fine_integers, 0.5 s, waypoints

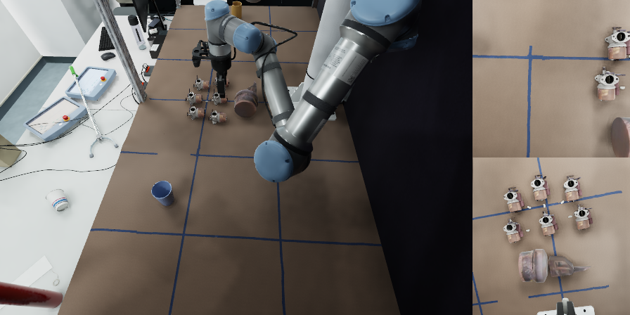R 448 -47 528, -8 5 -100, -17 -99 -3, 7. L 459 311 350, 0 0 -100, 0 -100 0, 78. Camera 364 1093 1017, 3 -56 -83, -100 -4 -1
44757,-4658,52821,-30858,2569,1353,658,45909,31056,35030,31405,18,-73,7776

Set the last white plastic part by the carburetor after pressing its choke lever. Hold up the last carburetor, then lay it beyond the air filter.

45371,-4279,51501,-30923,1864,1336,6,45909,31257,35131,31405,36,-59,7838
